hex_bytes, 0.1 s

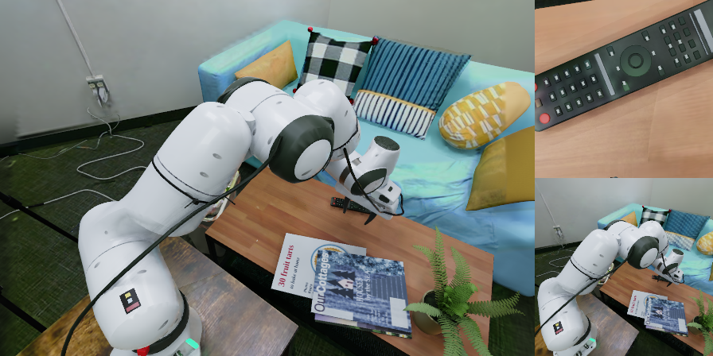R 303 816 581, -2 100 0, 76 2 -65, 75. Camera 887, -1 73 69, 100 1 0

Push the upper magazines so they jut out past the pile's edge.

7B280A8028087F872712B
